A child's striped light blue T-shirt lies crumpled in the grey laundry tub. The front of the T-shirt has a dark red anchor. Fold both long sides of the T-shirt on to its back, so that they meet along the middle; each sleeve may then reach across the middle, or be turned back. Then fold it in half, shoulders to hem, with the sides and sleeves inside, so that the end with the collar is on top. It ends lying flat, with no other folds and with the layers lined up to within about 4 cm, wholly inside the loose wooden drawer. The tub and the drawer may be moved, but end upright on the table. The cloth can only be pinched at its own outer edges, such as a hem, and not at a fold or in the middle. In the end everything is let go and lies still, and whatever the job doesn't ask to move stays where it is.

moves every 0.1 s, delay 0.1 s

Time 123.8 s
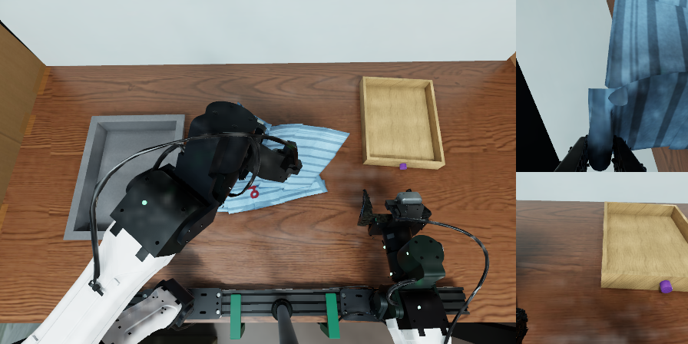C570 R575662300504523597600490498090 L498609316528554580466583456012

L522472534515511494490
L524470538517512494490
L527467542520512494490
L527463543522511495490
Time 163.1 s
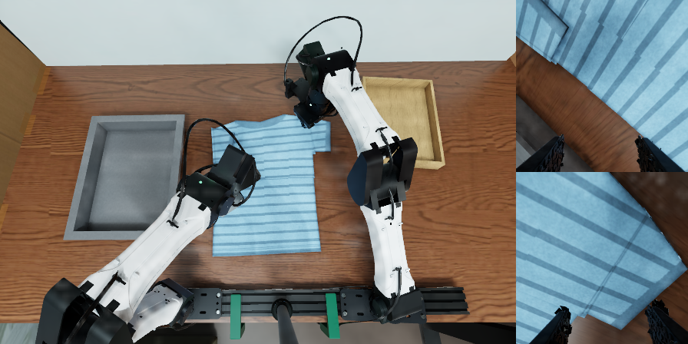C570 R536681357497600509581497559041 L475673305489592538555537425040

R495471485500515501500 L507495533494488489500
R495469485501517502500 L507497533494487488500
R496468481500519502500 L506496536492486487500
R496472480499516501500 L505496533494487489500
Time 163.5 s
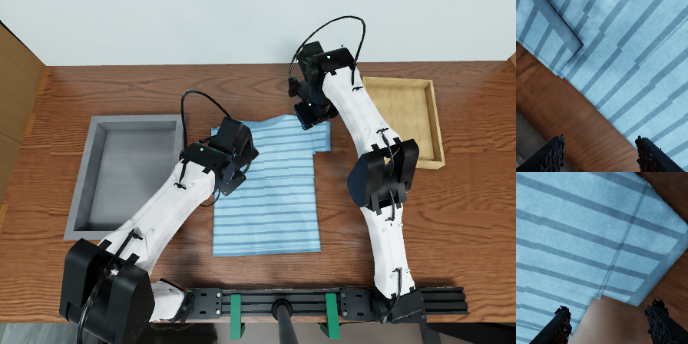C570 R537678352499600505589499545041 L476673315493595529568526432040

R496476477497517501500 L506497534494486488500
R496479474496519501500 L507497536492485487500
R496481477496516501500 L506497534494487488500
R495481485500510502500 L505501534494486488500
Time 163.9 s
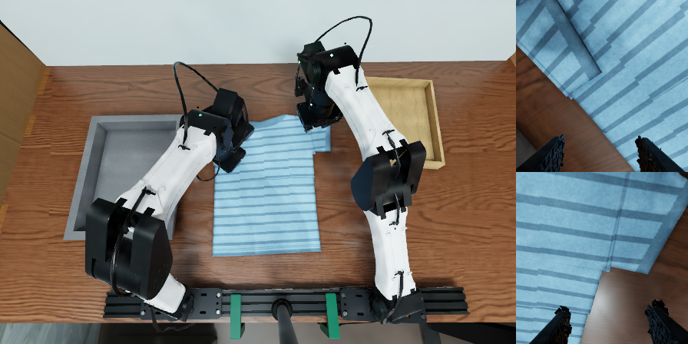C570 R538675346501600500596499528041 L476674327498598521580514442040

R493483491501505502500 L505502536492484487500
R493484492501502502500 L505501533494487489500
R492485494 L504507530494486489500
R492485494502500503500 L505509526494487489500
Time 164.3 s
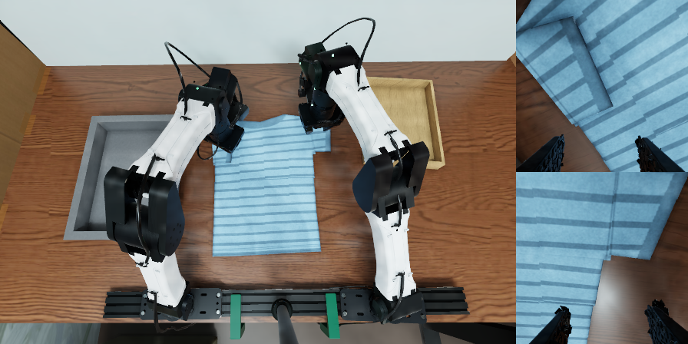C570 R538674345501600499598499521041 L477676337504599513588503453040

R493486495502499502500 L505511528494486489500
R497490495 L503508518495490491500
R499497497 L503507515496491492500
R500502499 L503505513497493493500
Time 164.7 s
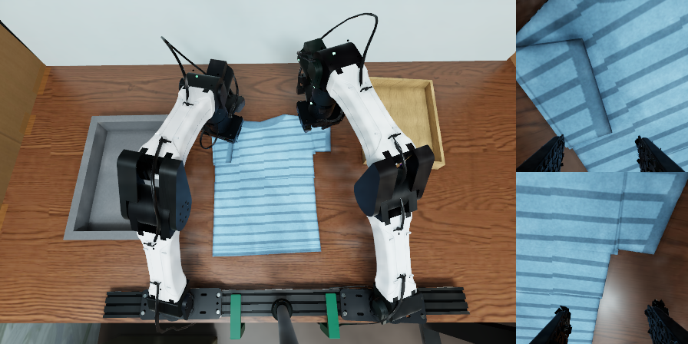C570 R536670344499600502598500522041 L477680343509599507593494464040

R501503499 L503506514497493493500
R501503500 L501508511496493494500
R501503500 L501506510497494494500
R501503500 L501505510497494494500
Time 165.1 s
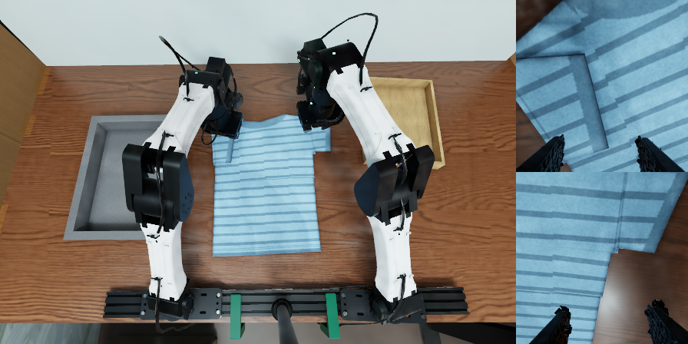C570 R536670344499600502598500522041 L478682347513599506595489471040

R500503500 L501504510497495495500
R500503500 L501505510497495495500
R500503500 L501505508498496495500
R500503500 L501502506499497496500
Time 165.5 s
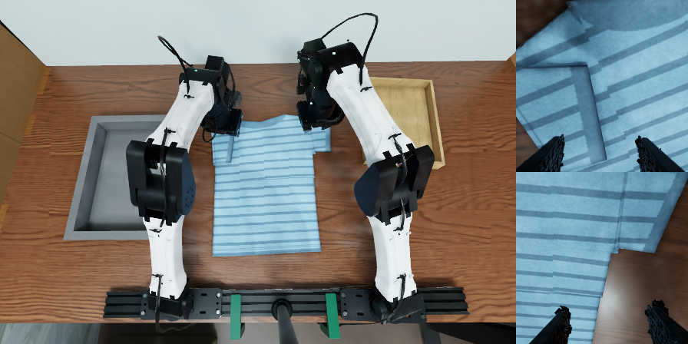C570 R536670344499600502598500522041 L478684349515599504596486475040

R500503500 L501500504499498497500
R500502499 L501499504499499497500
R501502500 L500499504
R501502500 L500499504
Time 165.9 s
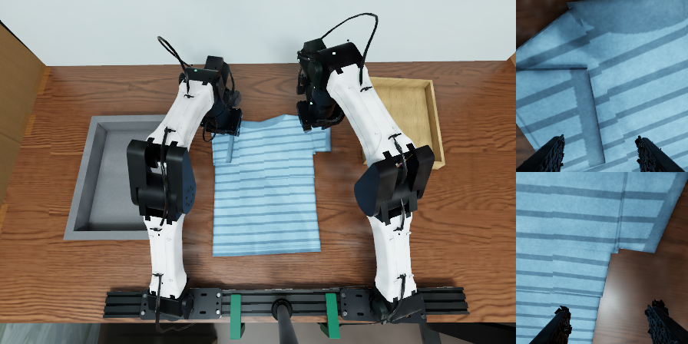C570 R536670344499600502598500522041 L478685349517599504596485477040

R500502500 L500500502
R500502500
R500502500
R500502500
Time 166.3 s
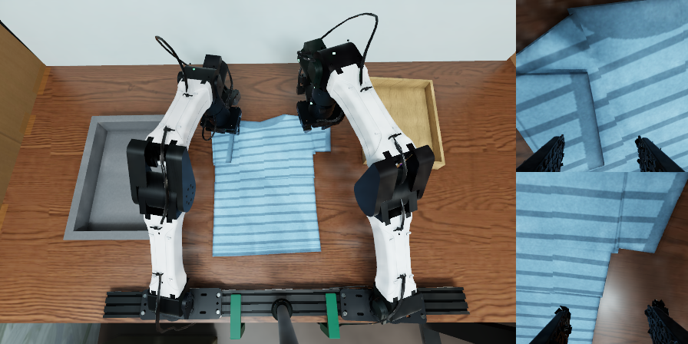C570 R536670344499600502598500522041 L478685350519598503596483478040

R500502500
R500502500
R500502500
R500502500
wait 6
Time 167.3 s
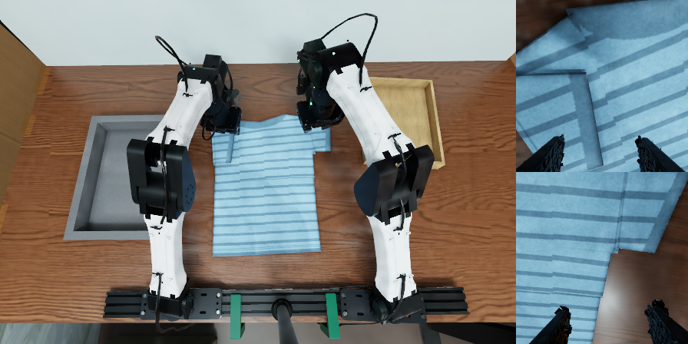C570 R536670344499600501598500522041 L478685350519598503596482478040

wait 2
L497505493500495500500
L495510486500490500500
L492513478499486501500
L492503478501485501500
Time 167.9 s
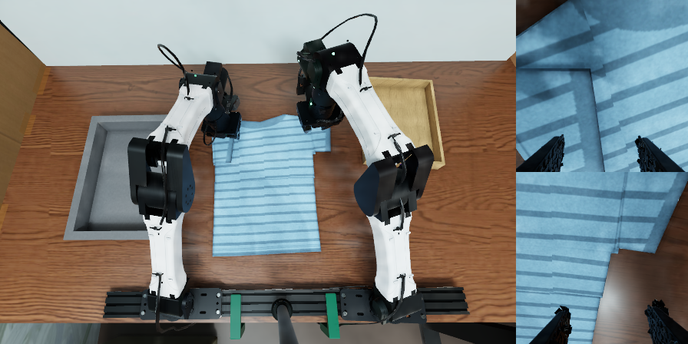C570 R536670344499600501598500522041 L477691347519598501597482482040

L495495489504489500500
L496495495504493500500
L497495498503496501500
L497497497503498501500
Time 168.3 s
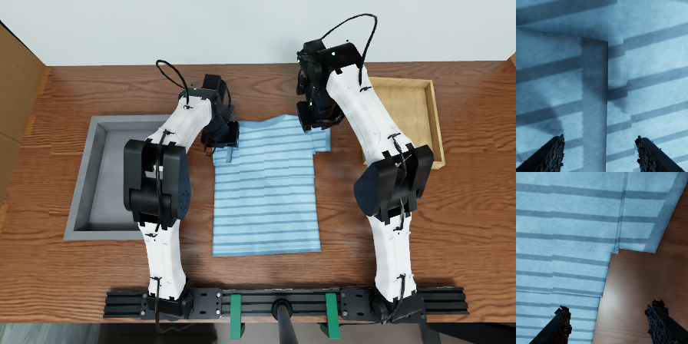C570 R536670344499600501598500522041 L476694343518598503598482492040

L498499498503498501500
L498500497503499501500
L497502495
L497504494
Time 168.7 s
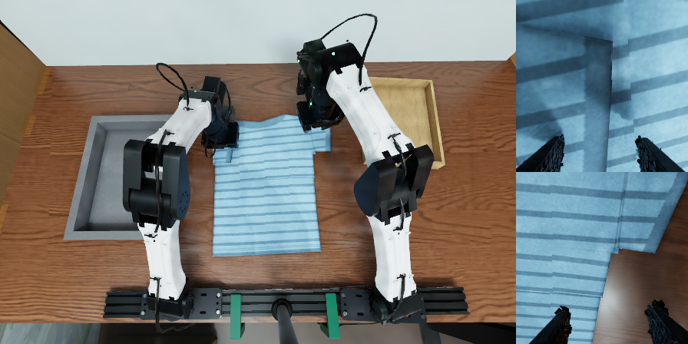C570 R536670343499600501598500522041 L476695343519598504598482493040

L497507492
L496508492
L496508492
L496508492
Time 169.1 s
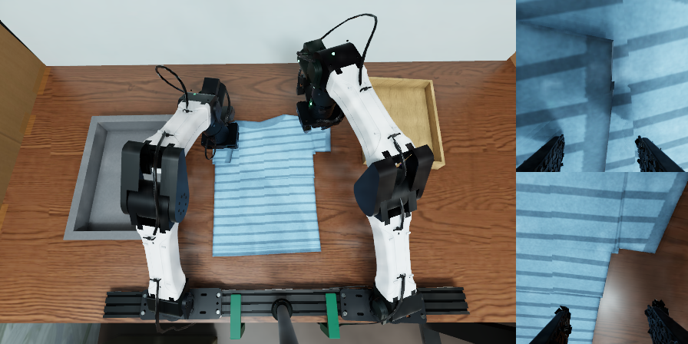C570 R536670343499600501598500522041 L476695343519598507598481492040

L496508492498499502460
L496508492498499502460
L500507491498500501485
L500506492498500501489
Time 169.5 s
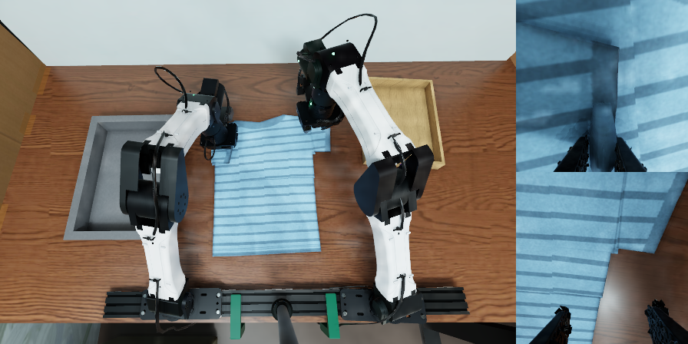C570 R536670343499600501598500522041 L475696344518598507598482493012

L500505492498500501489
L500505492498500501489
L500505492
L500505492
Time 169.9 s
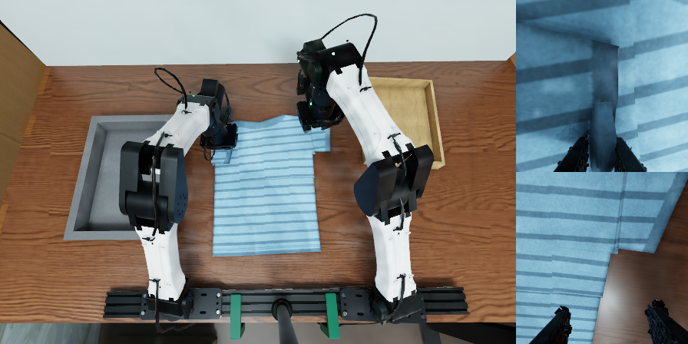C570 R536670343499600501598500522041 L475696344518598508598482493012

L500505492
L500505492
L500505492
L500505492
L500505492
L500505492
L496486491499499501509
L493468491501498501500
L494450493504496500500
L496433501508495499500
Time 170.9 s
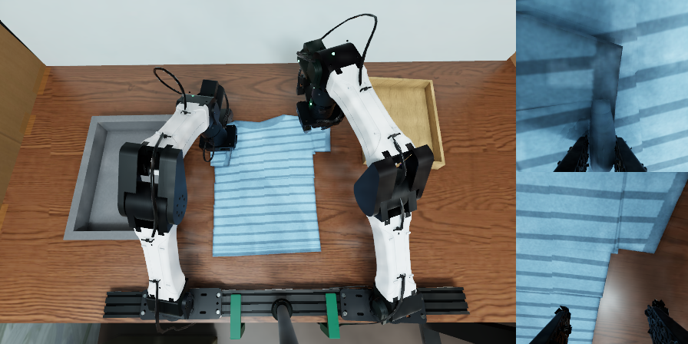C570 R536670343499600501598500522041 L475694340518598505598483494012

L502425506509494497500
L508423511509494495500
L513424513510494494500
L518423511510494492500
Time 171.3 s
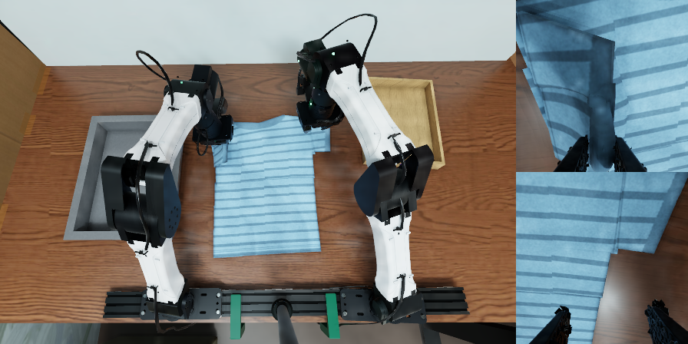C570 R536670343499600501598500522041 L475677340519598507598482499012

L514433508509495486500
L510442506509496480500
L497466502507497476500
L480484500506497476500
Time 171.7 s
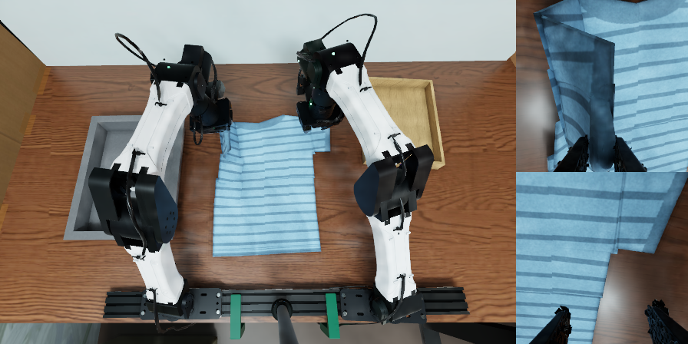C570 R536670343499600501598500522041 L477663342530595513595470504012

L481491497505499481500
L483498495505502481500
L484500496507503480500
L488498496507504482500
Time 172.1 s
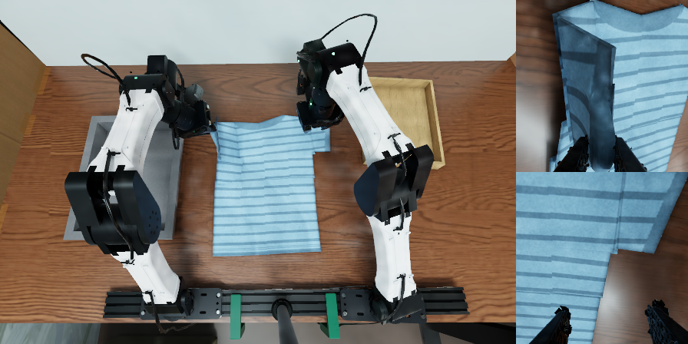C570 R536670343499600501598500522041 L468667342546587516587452510012

L484500497508503480500
L486505499509504478500
L492504498507504482500
L494508500506504483500
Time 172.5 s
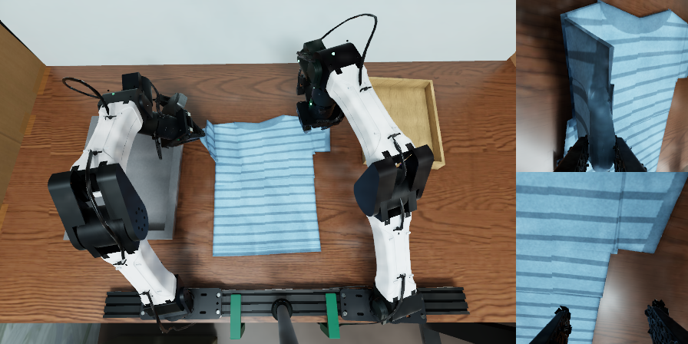C570 R536670343499600501598500522041 L459671340561577520577437509012

L496510500506504484500
L495511500505503485500
L494510500505502487500
L497506501505502491500
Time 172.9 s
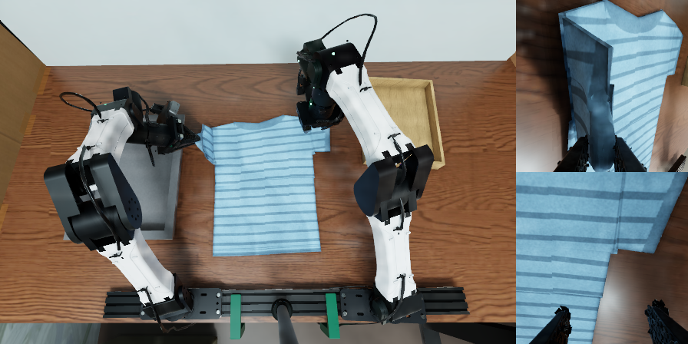C570 R536670343499600501598500522041 L456676340571567521567427508012

L499504501505502493500
L499503501504502495500
L498504501503501495500
L498505501503501496500
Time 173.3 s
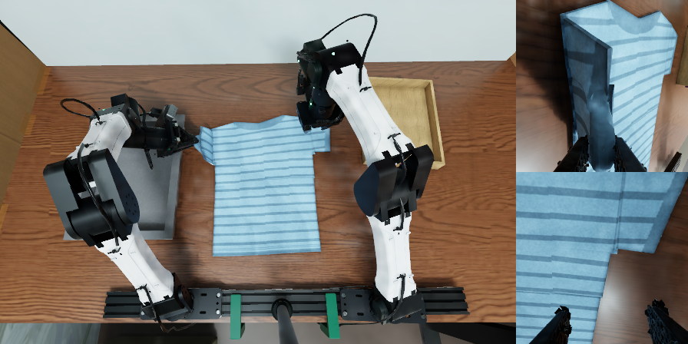C570 R536670343499600501598500522041 L454678340574563522564423506012

L498505501503501496500
L498504501503501497500
L499502501503501497500
L500499501503501497500
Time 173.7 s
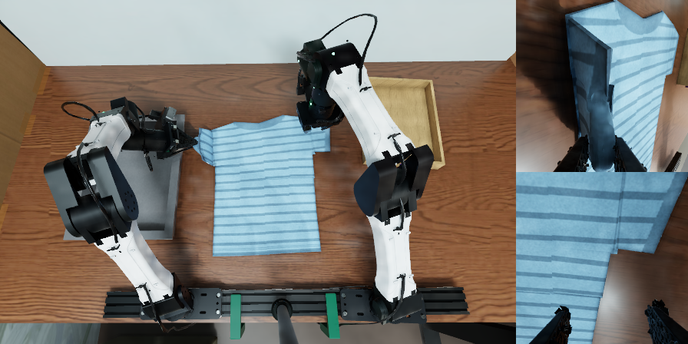C570 R536670343499600501598500522041 L453681340575562522563422506012

L501498501502501497500
L502498501502500498500
L501498501502500498500
L501498501
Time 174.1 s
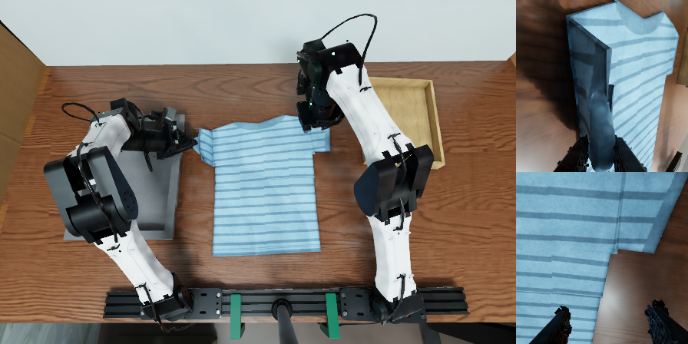C570 R536670343499600501598500522041 L453681340575562523562422505012

L501497501
L501497501
hold
hold
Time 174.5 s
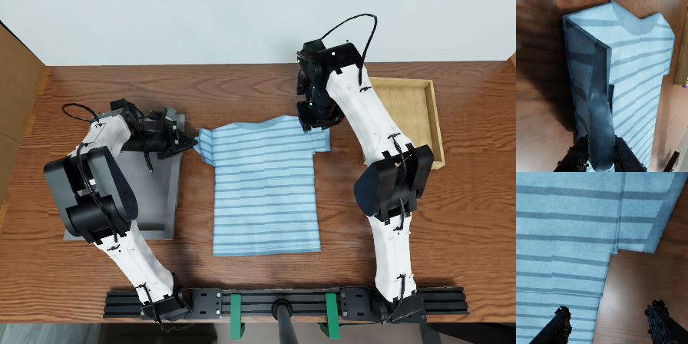C570 R536670343499600501598500522041 L454681340576560523561421505012

hold
hold
hold
L500500500500500500515
L500500500500500500515
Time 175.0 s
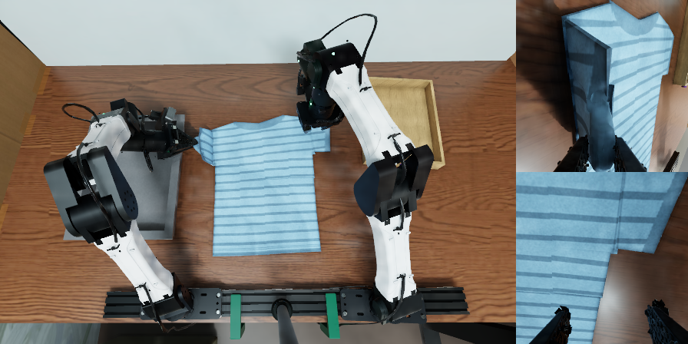C570 R536670343499600501598500522041 L454681340577560523561421505015

L500500500500500500508
hold
hold
hold
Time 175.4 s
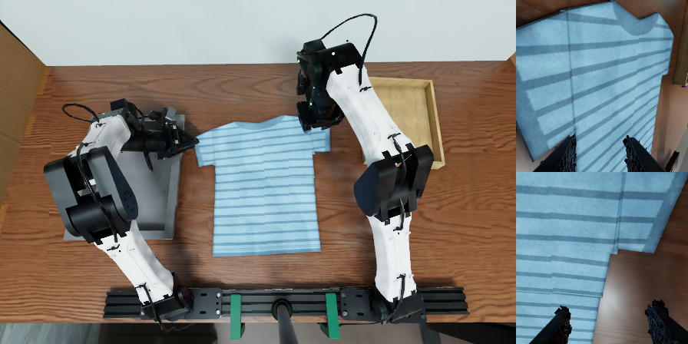C570 R536670343499600501598500522041 L454681340577560523561421505026

R486501495500501502500 L497488499500503505505
R472503490501502503500 L494476497500505509505
R462504486500503504500 L490466500502506514500
R456498485502505505500 L486464497505507517505
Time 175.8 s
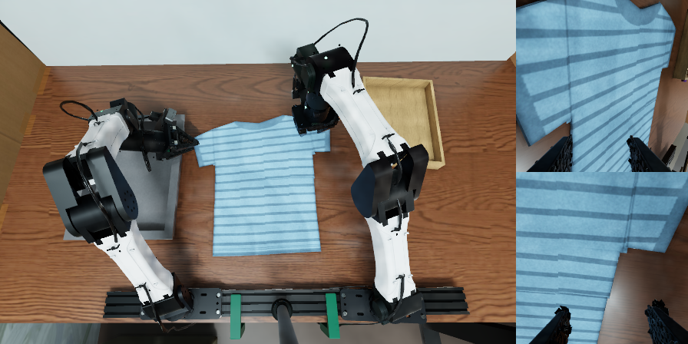C570 R532673341500600499597500523041 L453679338576562518562422507030

R457494487503506507500 L486465488506508519505
R460493487503507507500 L485466482506509520500
R459490487503508507500 L484472478506509520506
R458488488504508507500 L484478475505509520506
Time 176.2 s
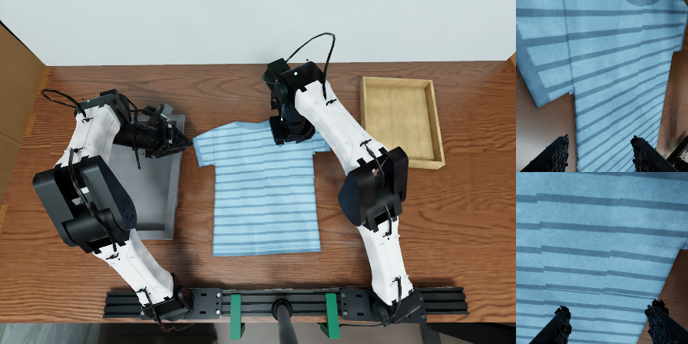C570 R518676336497600499598503521041 L451671332568572513573431501036

R458489488504508507500 L484483470503508520500
R458490488504507507500 L485488464500508519500
R458491488503507507500 L485491463500508519500
R459493488503507507500 L485491464500507519500
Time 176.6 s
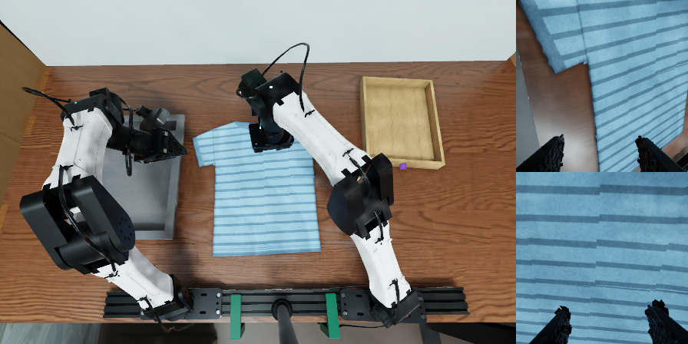C570 R504676331493600502598507518041 L448666324557582510582444493040

R457494490503508508500 L485490463500508519505
R456496491502508508500 L485490462499508519505
R456498491502508507500 L484490463499508519500
R456503492502507507500 L484491462499507519500
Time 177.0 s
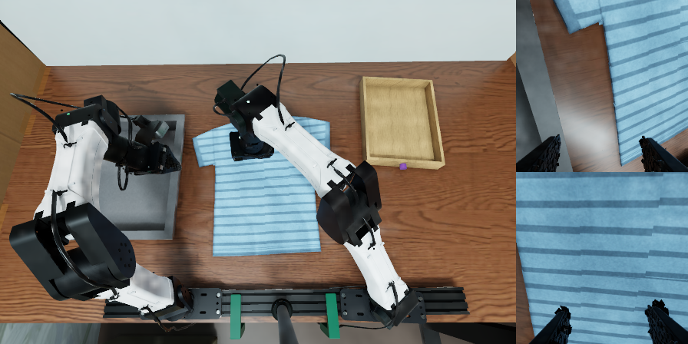C570 R491676326489599504598511515041 L445664313544590506589457487044

R456507492502507507500 L484491462499507519500
R458508493502507507500 L484491462498507519500
R462514494502507507500 L484491462498507519500
R466517495502507507500 L484492463498507519500
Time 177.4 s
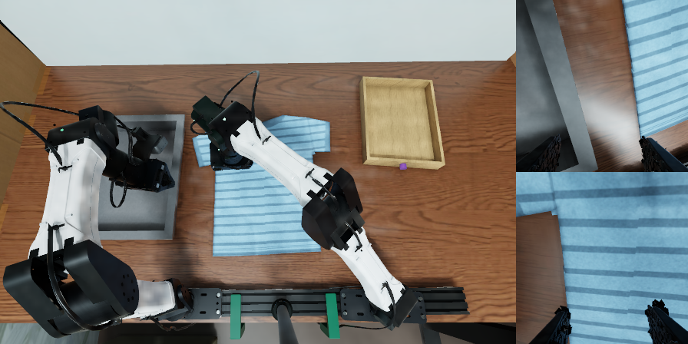C570 R477681321484599506598515512041 L442662302530595504594471480044

R473519495501507506500 L485493466498507517500
R483521493498506503500 L487494473498506515500
R492516495498505501500 L489495476498505513500
R497509498498504501500 L490495477498505512500
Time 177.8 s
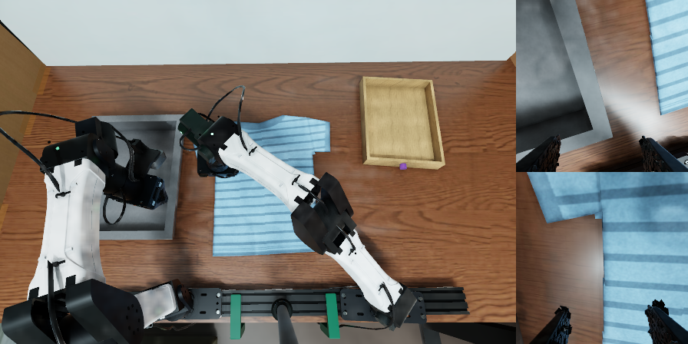C570 R468686320479597510598520509041 L439660293517598502595484475044

R499503501499503501500 L491494478498504511500
R499501501 L492494481499504510500
R499501501 L493495484498503509500
R499501501 L494496485498503509500
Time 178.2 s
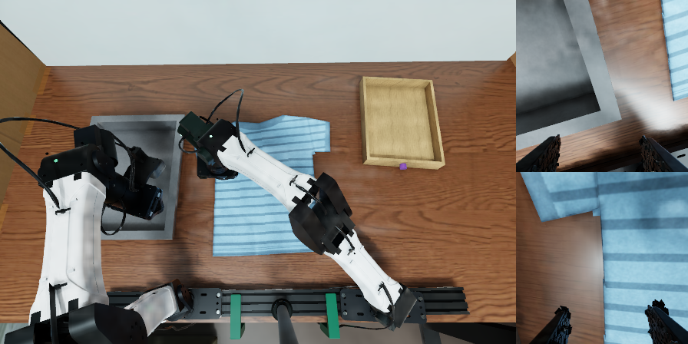C570 R468687319480597509598520507041 L437659288510599501595491472044

L494496485498503508500
L494496485498503508500
L495495486499503508500
L495496489499502506500
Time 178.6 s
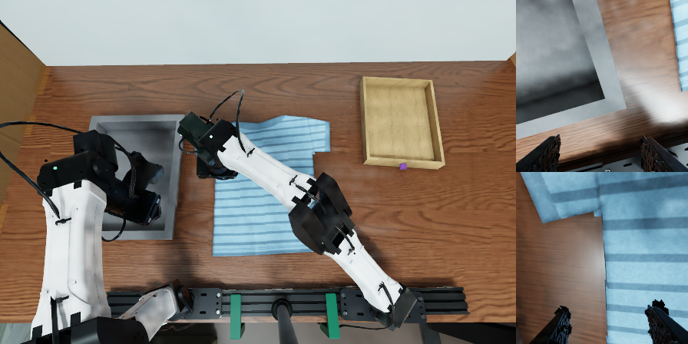C570 R468687319479597509598521506041 L436659285506600501595495470044

L496497492499501505500
L497497494498501504500
L498497494498501504500
L497497494498501504500
L497497495499501504500
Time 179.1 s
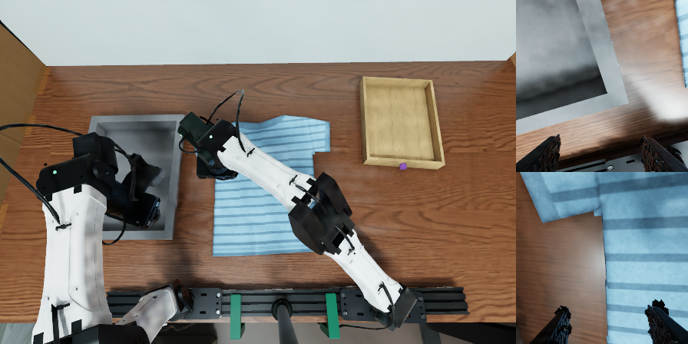C570 R468687319479597509598521506041 L436658283504600500595497469044

L498497497500501503500
L499498498
hold
hold
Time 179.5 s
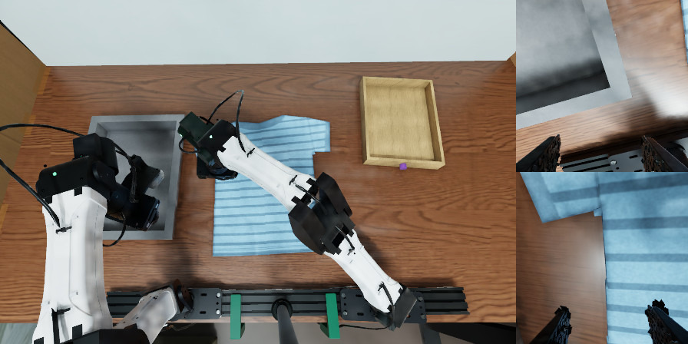C570 R468687319479597509598521506041 L435658282501600500595499468044

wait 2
R500506506
R500512511
R499517512
R499517513
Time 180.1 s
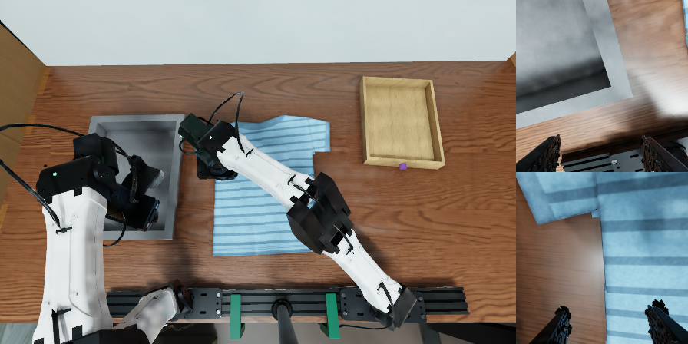C570 R468690319480598508598520505041 L435658282501600500595499468044

R499511512
R498507510502499502500
R500505506
R503510503
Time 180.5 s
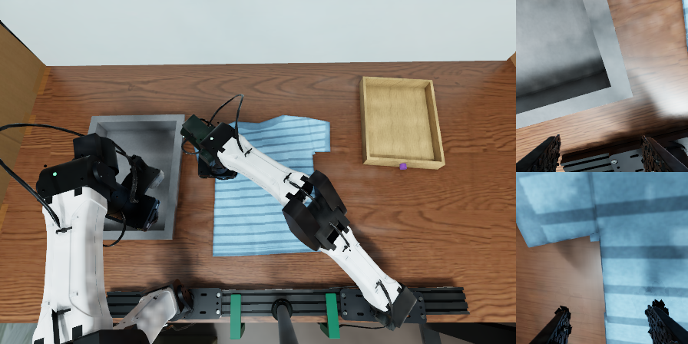C570 R467694322478597509598521506041 L435658282501600500595499468044

R504513502
R506514501
R507514500
R507512500
